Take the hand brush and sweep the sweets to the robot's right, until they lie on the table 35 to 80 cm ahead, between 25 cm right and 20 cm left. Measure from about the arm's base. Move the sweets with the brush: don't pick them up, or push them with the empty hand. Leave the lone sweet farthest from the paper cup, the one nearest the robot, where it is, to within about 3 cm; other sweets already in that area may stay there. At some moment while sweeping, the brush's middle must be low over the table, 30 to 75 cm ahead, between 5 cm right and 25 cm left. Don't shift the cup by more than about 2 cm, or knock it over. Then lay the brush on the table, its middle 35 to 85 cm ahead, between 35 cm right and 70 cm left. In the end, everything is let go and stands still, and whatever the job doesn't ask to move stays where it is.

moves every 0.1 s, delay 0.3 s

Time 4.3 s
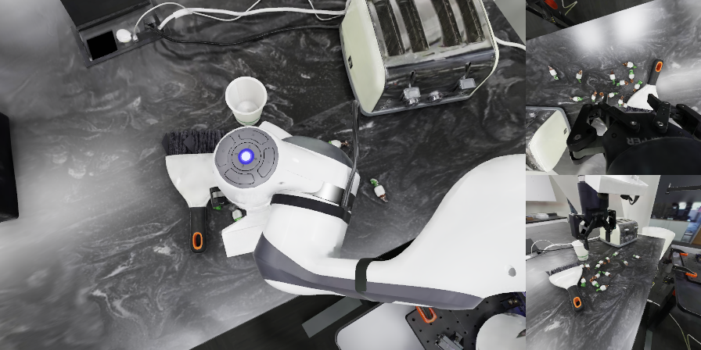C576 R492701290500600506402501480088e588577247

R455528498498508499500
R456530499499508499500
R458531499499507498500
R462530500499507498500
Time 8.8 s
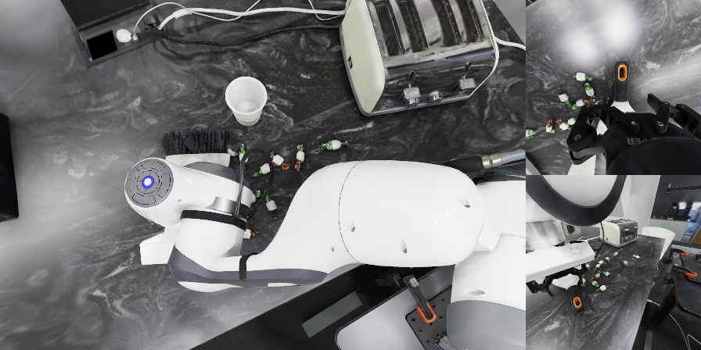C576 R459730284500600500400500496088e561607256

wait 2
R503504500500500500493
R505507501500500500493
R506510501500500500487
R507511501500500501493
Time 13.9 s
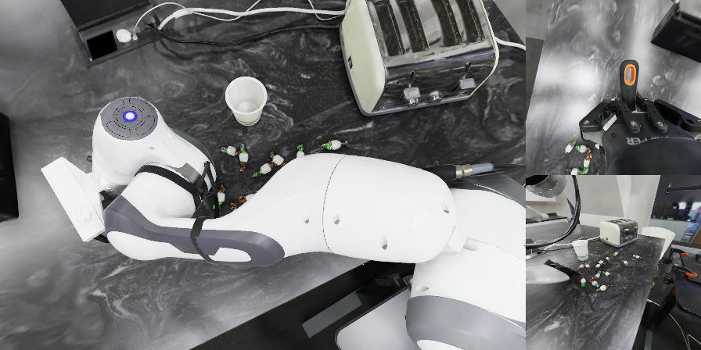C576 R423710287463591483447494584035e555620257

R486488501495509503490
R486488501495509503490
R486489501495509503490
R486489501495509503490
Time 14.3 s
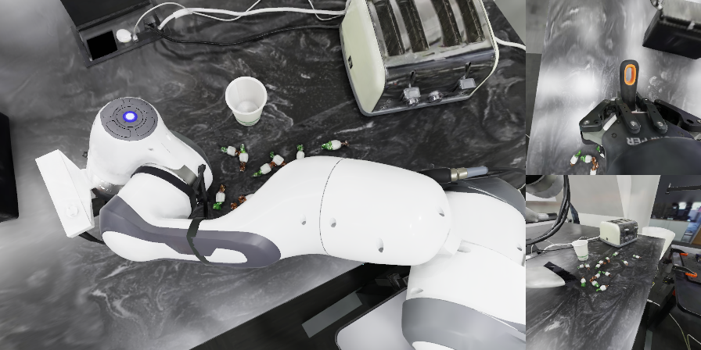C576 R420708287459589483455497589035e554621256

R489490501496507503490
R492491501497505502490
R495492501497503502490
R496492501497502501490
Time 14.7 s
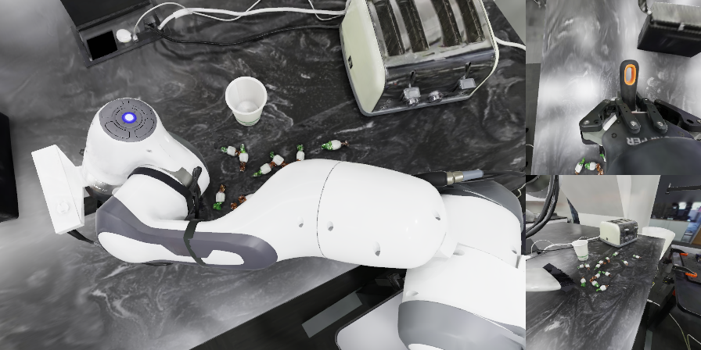C576 R417707287455588484463498593035e553622256

R496493501498501501490
R497493501
R497493500
R497493500
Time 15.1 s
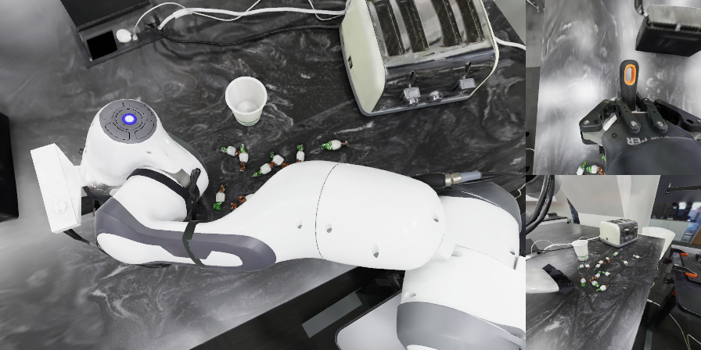C576 R416707287454588484465499594035e553623255

R497493500
R497493500
R498493501
R498493501
R498494501
R499495500
R499495499
R499495499
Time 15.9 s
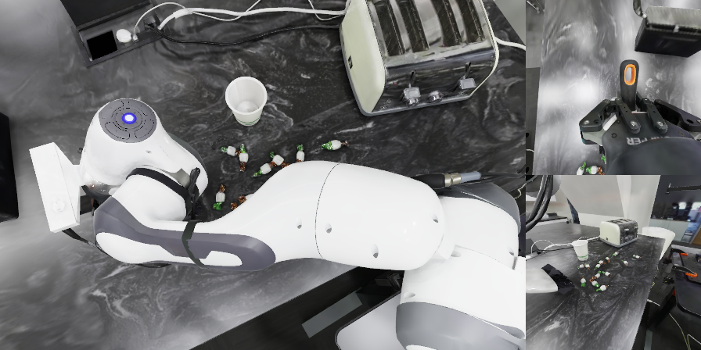C576 R415706288454587484465499594035e553623255

R499495499
R499495499
R499495500
R499496500
R500496500
R500497499
R501498499
R501498499
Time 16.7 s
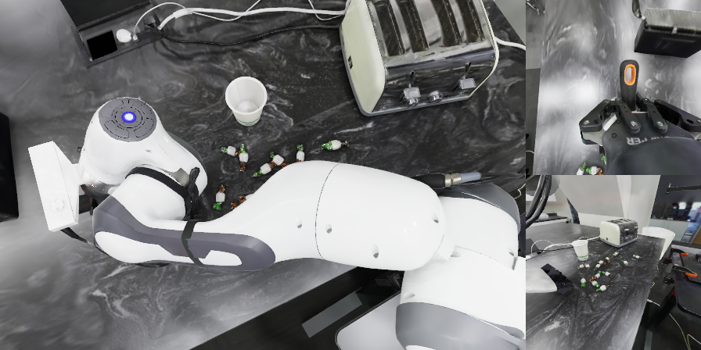C576 R415706288453587484465499594035e553623255

R501498499
R501498499
R501498499
R501498499
R501498499
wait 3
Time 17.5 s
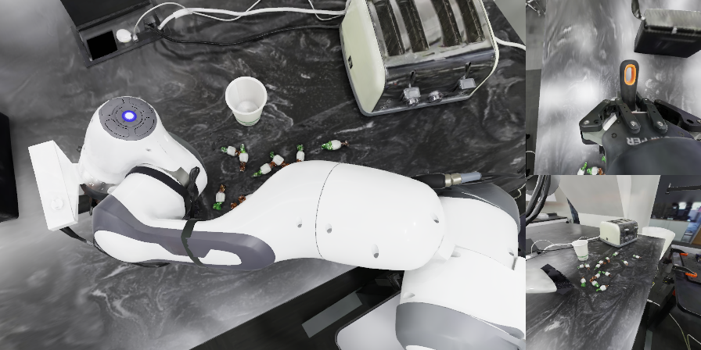C576 R415705288453587483466500594035e553623255

hold
hold
R505514501
R509528502499501500490
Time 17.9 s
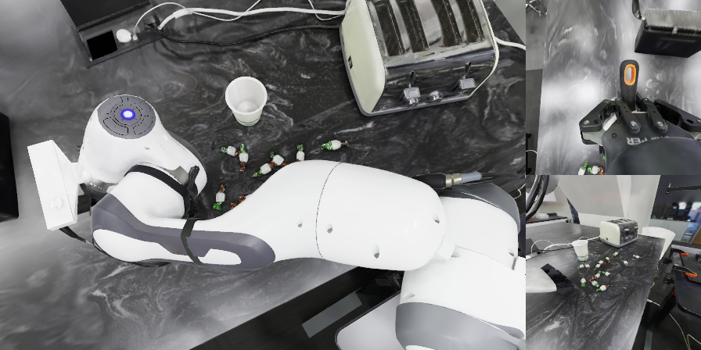C576 R415705288454587483466500594035e553623255

R510529502
R519528505
R527523508
R539514512
R548506512
R548498507
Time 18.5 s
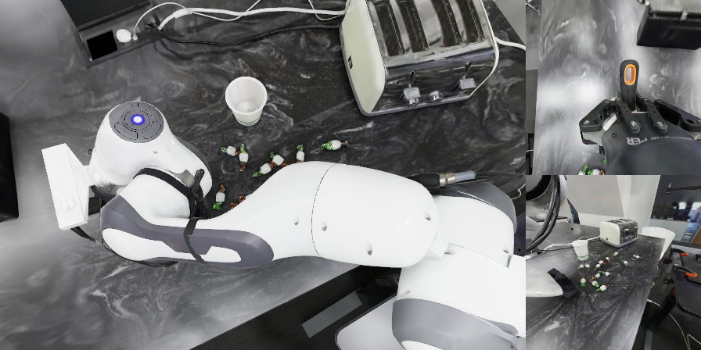C576 R418713288455587482467502594035e553624256

R552495505
R555495502
R551495500
R553495500
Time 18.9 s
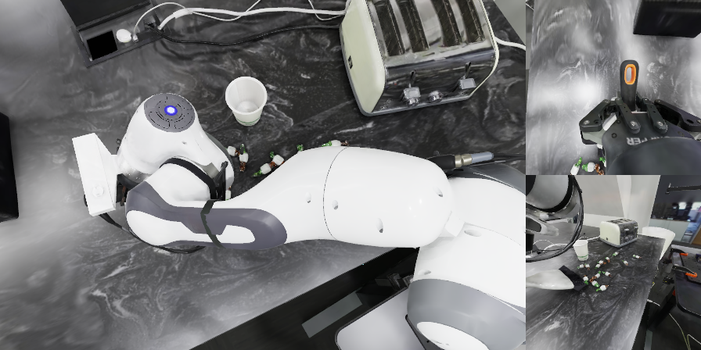C576 R427717295454587483468502595035e557619260

R555495500501497501490
R551494499502497501490
R553494500502498501490
R554494501
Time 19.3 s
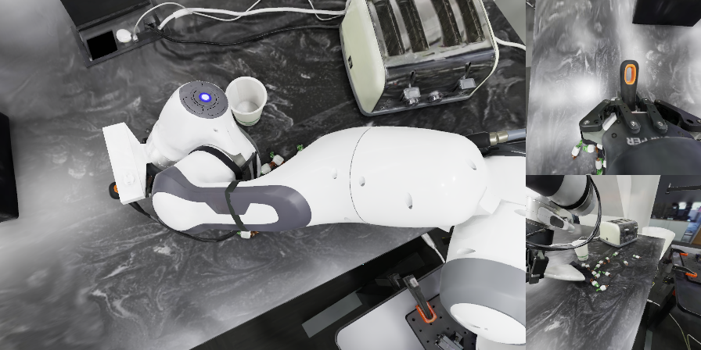C576 R439718299454587482468502595035e564611264

R550494499
R552494499502497500490
R553494500502497500490
R548494499502498501490
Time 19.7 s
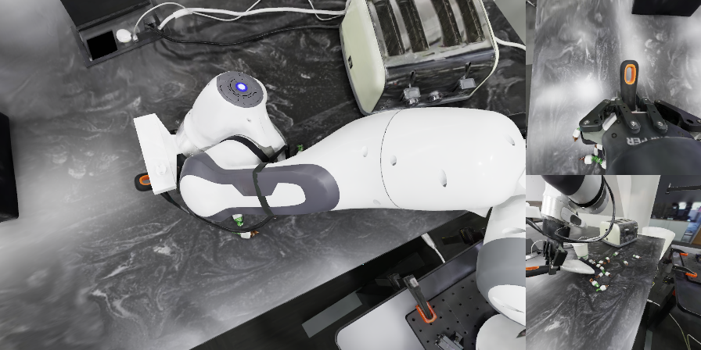C576 R451718304453587482468502595035e571605267

R549494500502498501490
R551494501502498501490
R547494499502497501490
R526477485503497501490
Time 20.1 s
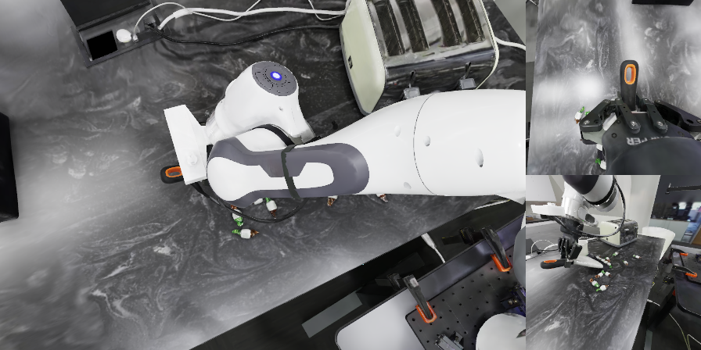C576 R463718308454587482468503595035e578599269

R503459470503497500490
R486455456503496500490
R480458448502495500490
R484468450502496499490
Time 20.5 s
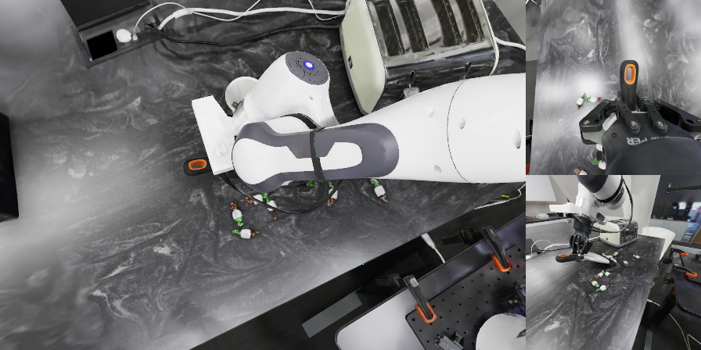C576 R473717311453586481468503595035e584595270

R487482451501495498490
R489491452501494498490
R488496452501493498490
R486497451501493498490
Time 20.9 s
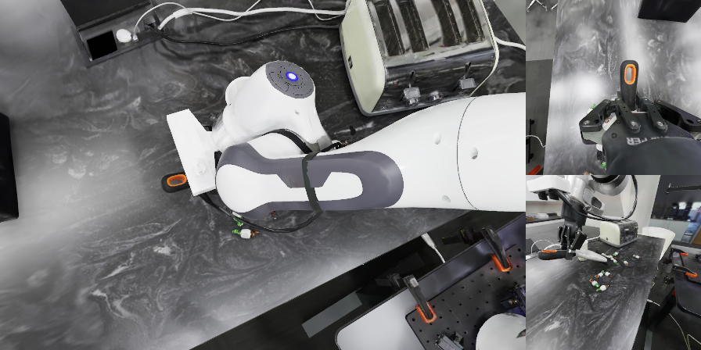C576 R465706299452586481464501593035e582590264

R485497451501493498490
R483497452502493498490
R481497453502492499490
R479497455502492499490
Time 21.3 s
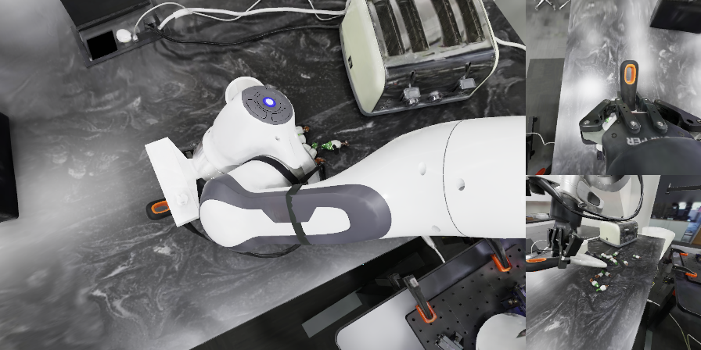C576 R459705286454586477458502591035e579589260

R477497456502492499490
R476499457501492499490
R475500457501492499490
R475502458501492499490
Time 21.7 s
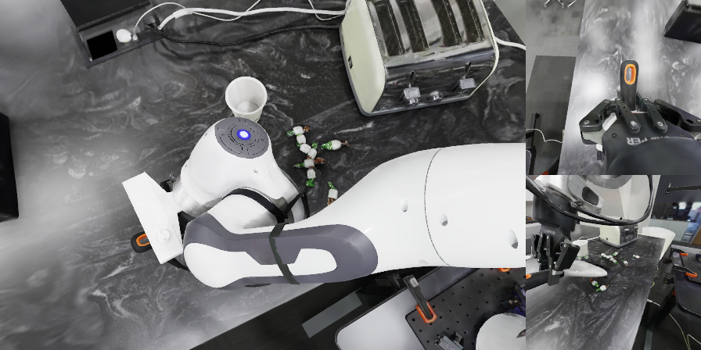C576 R453704272456586474451501587035e576589256

R474502458502492499490
R473502458502493500490
R473502458502493500490
R485517471501495500490
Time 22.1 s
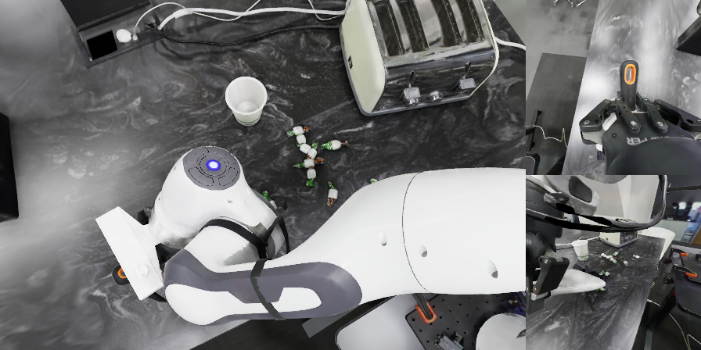C576 R446703259458586471445502583035e571591253

R497531485501497499490
R503531497
R509533507
R513531509503498501490
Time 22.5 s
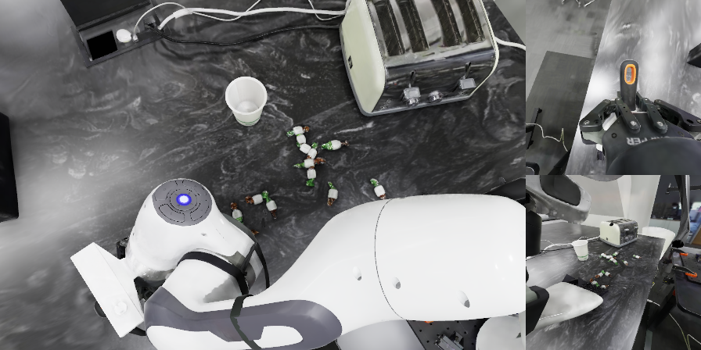C576 R440705247460586468440502580035e567594250

R523523515504498502490
R533515520504497502490
R534507519504497501490
R538501520503497501490
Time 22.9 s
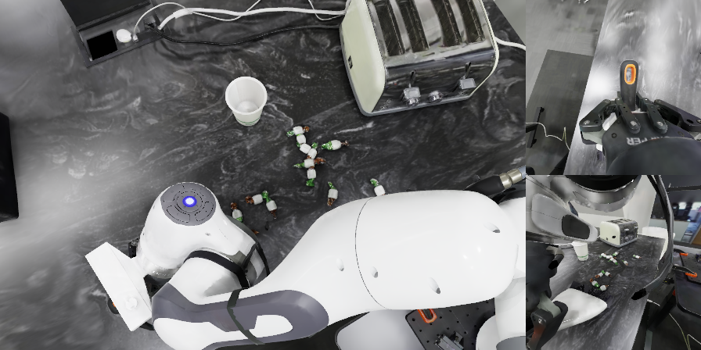C576 R442715249462587468441504580035e565598252

R541497519503498501490
R543497518503498500490
R546497519504498500490
R547497519504497500490
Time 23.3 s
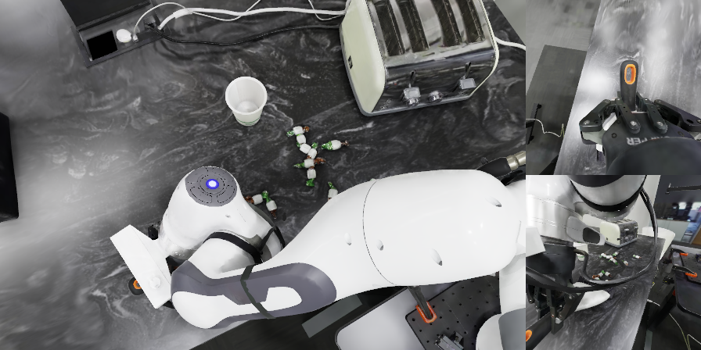C576 R450720257463588469441503580035e567598256

R545497517504497500490
R546497518504497500490
R547497518504497500490
R545496517504497500490
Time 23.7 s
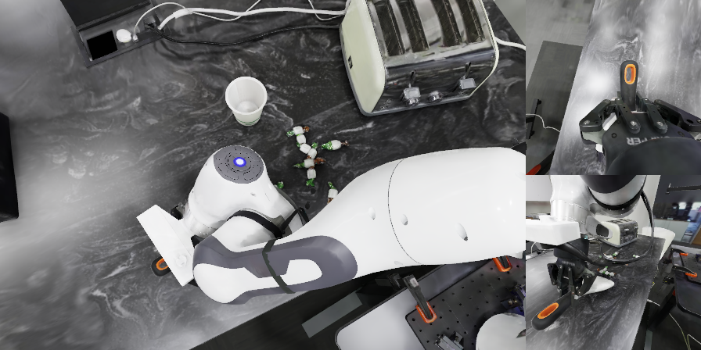C576 R460722266464588470441503581035e573595259

R546496517504497499490
R546497517503497499490
R544496516503497499490
R545497517503497499490
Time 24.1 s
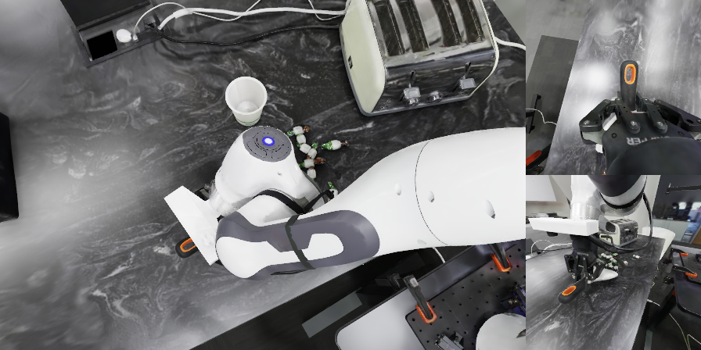C576 R471723275465589472441502581035e578592262

R545497516503497499490
R544497514503496498490
R535496506503496499490
R531495504502496499490
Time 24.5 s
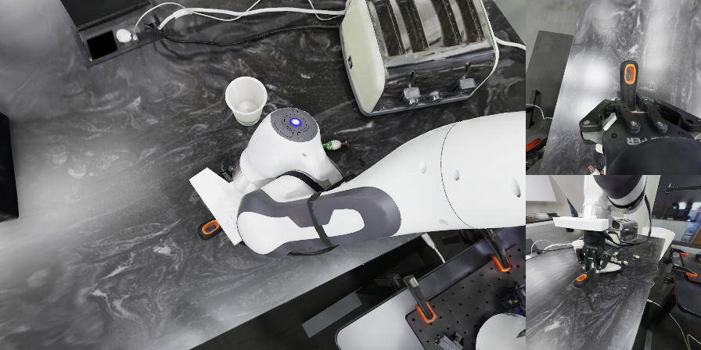C576 R481724284466590474442502581035e583590264

R528495502502496499490
R526495501502496499490
R525495501502496498490
R523495499502496498490
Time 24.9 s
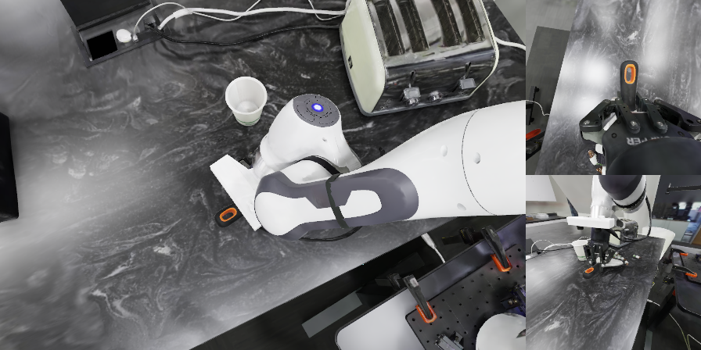C576 R489725290467591475442501581035e586589265

R521495498503496499490
R519495497503496499490
R519495497503496499490
R519495498502496499490
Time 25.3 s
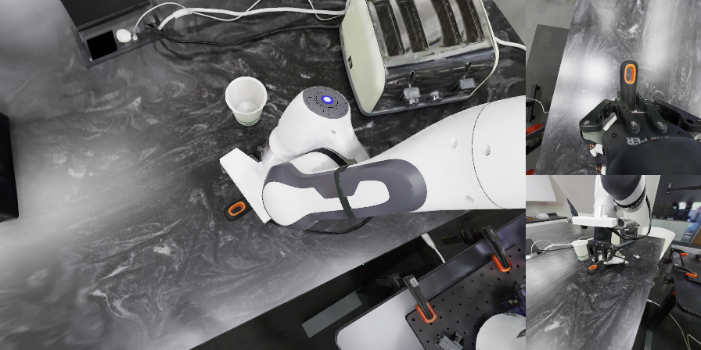C576 R493725293468591475441502581035e588588266

R518495497502496499490
R516494496502496499490
R514494493502496499490
R512494492502496499490
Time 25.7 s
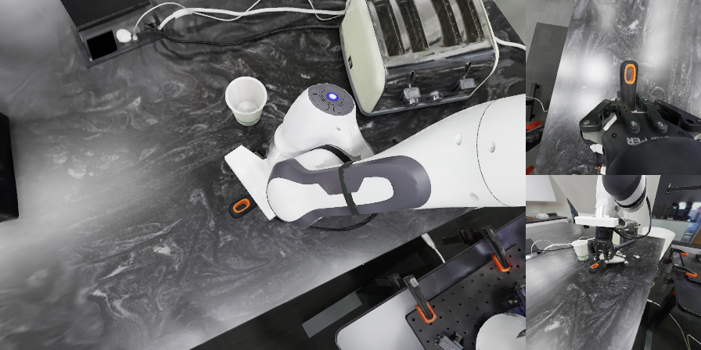C576 R496726295468591475441502581035e589588266

R511494491502496499490
R511494491502496499490
R511494491502496499490
R511494491502496499490
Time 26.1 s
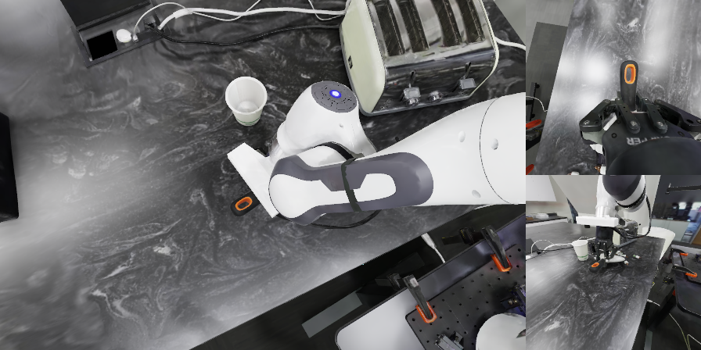C576 R496726296468591475441502581035e589587266

R511494491502496499490
R510494492502497499490
R507495494
R504497496
R501499498
hold
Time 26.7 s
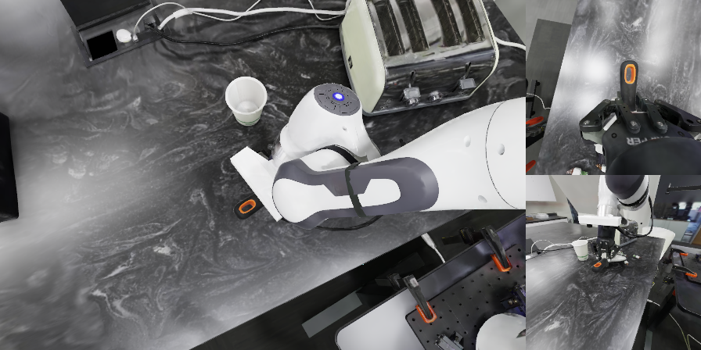C576 R499725294470592475440501580035e590586265

hold
R498501499
R498501499
R498500500
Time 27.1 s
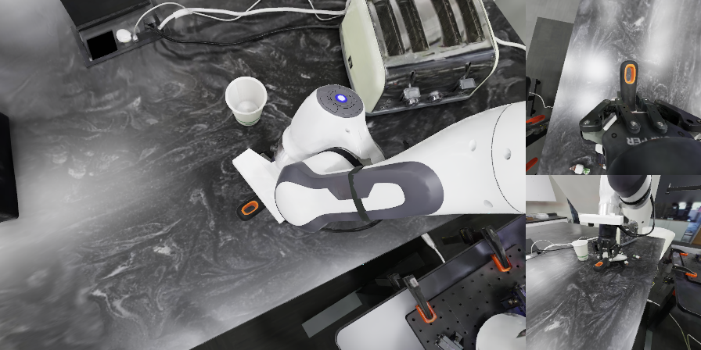C576 R500724294470592476439501579035e591585264

hold
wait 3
R489494493
R478487485
R472483481
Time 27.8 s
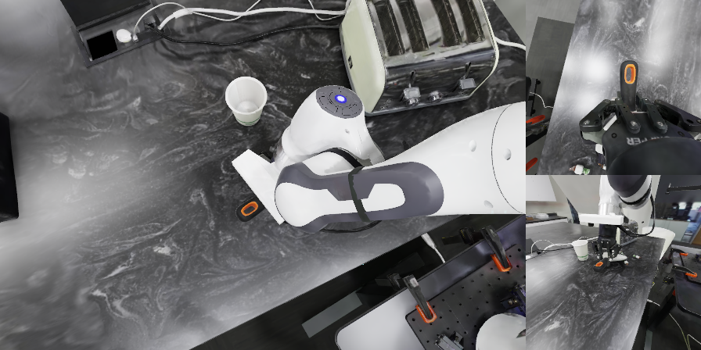C576 R500724293470592476439501579035e591585264

R465487478502501498490
R460494476503502495490
R462500478504503494490
R461509479505503492490
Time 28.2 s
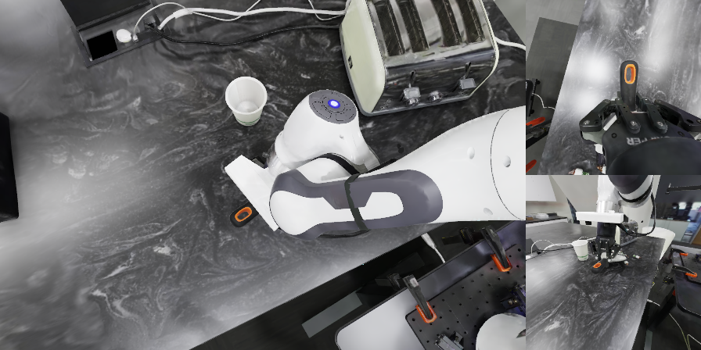C576 R495722290470592475437500578035e589584262

R461516481506503492490
R460521483506503491490
R457525482506503491490
R455527483506503490490
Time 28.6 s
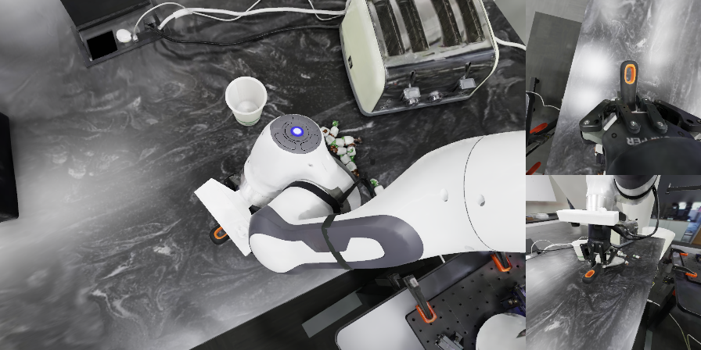C576 R485720281474595480437499577035e583584257

R455527483506503490490
R454527483506504490490
R454528483506504490490
R455528484507503491490
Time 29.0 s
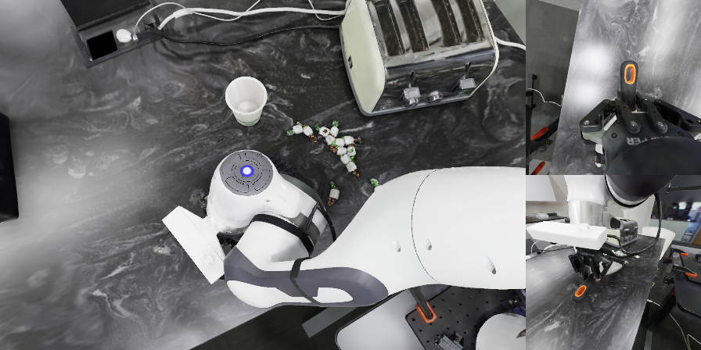C576 R475724274482597486436499577035e573589251

R462533489505503493490
R470537493504503496490
R480535500503503497490
R488530505502502498490
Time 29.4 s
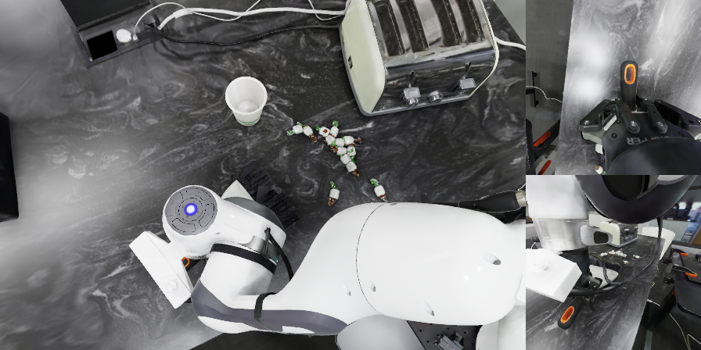C576 R465729266490599492437500578035e563596246

R491521506502502499490
R491514505
R491510504502502499530
R492508503502502499530
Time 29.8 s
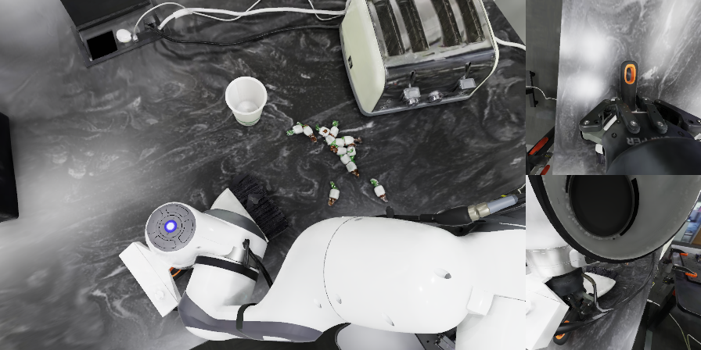C576 R461737264493599493437501578035e558602245

R493508502502502499530
R494509501501502499523
R496510500501502499513
R496511500
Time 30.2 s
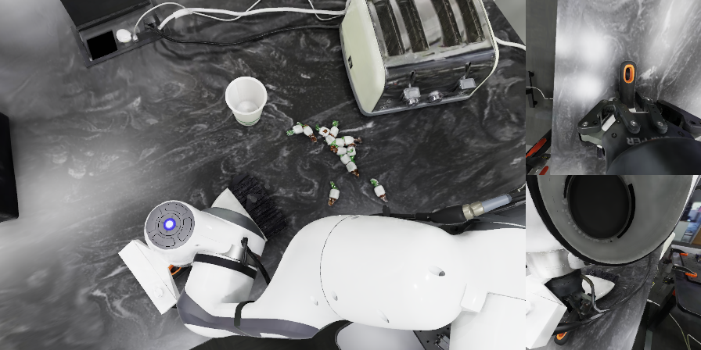C576 R460737265492599493438500578047e557604245

R496511500
R496511500
R496511500
R496511500
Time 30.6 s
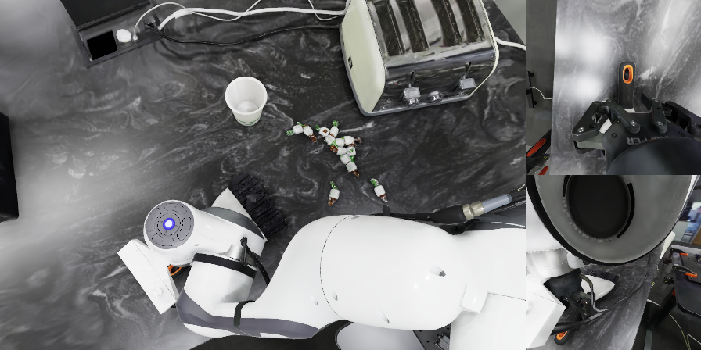C576 R460737265492599493438500578065e557604245

R496510500
R496508500
R497504500
R500477502501500500512
R503451504500500500512
R506429505500500499522
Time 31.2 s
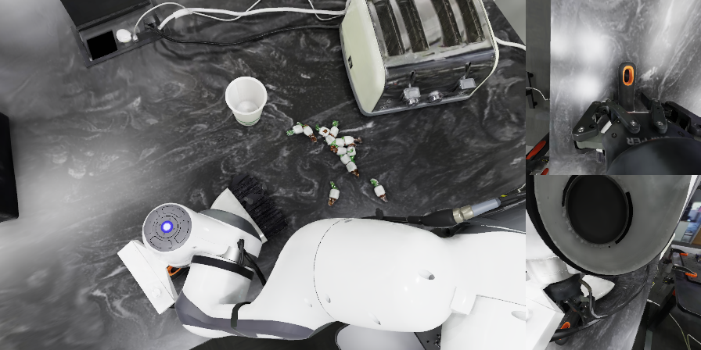C576 R459740265493600494439500579065e556605245

R511414504500500499512
R513432502499500499511
R515457499
R517482496
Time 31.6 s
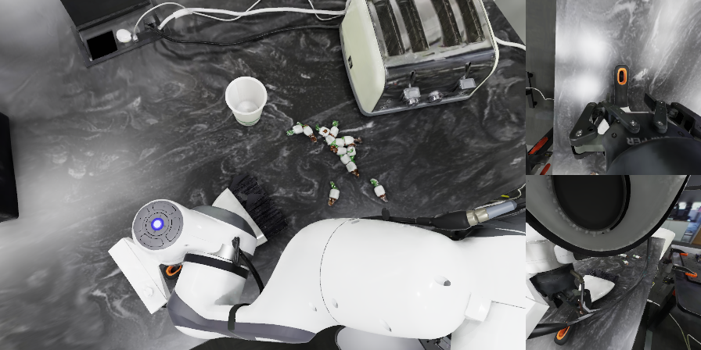C576 R457730267493600495439499579082e558602244

R516497495
R515500494
R512498495
R510496496
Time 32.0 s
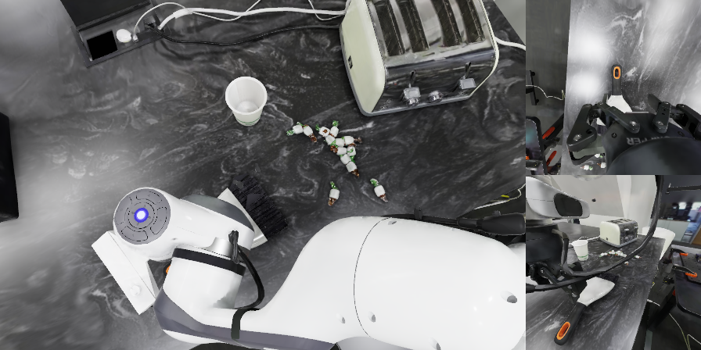C576 R457716268493600496438499579088e562595242

R510496496
R510496496
R510496496
R509496496
R509495496
R508495497
R508494496
R507494496
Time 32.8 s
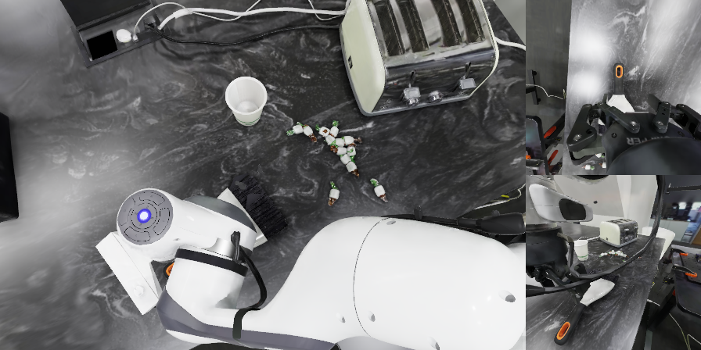C576 R458717268494600496439500579088e562595242

R507494496
R507494496
R507494496
R507494496
R506494496
R504495497
R502497498
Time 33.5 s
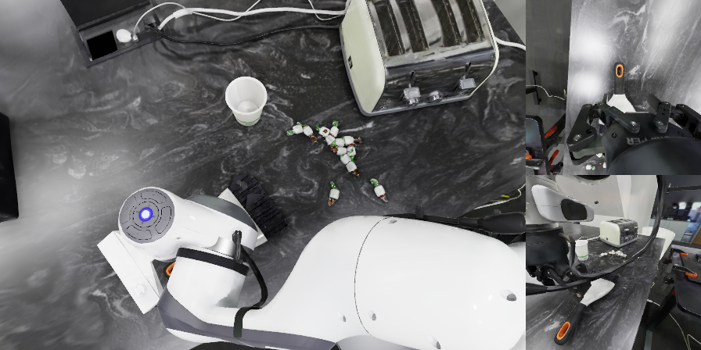C576 R459717268494600495439500579088e563594242

hold
R499502500
R498503500
R497502500
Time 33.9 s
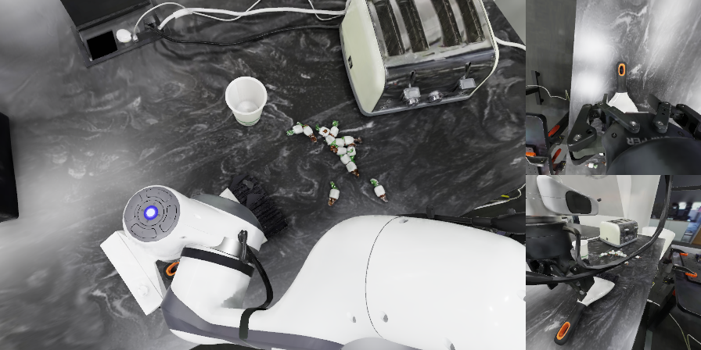C576 R461716267494600494439501579088e564592242

R497502500
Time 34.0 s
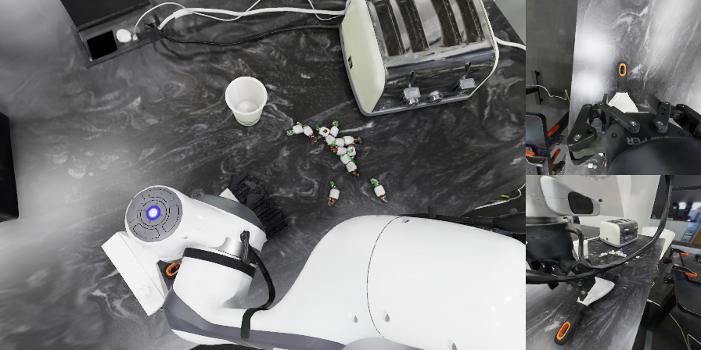C576 R461716267494600494439501579088e565592242

done
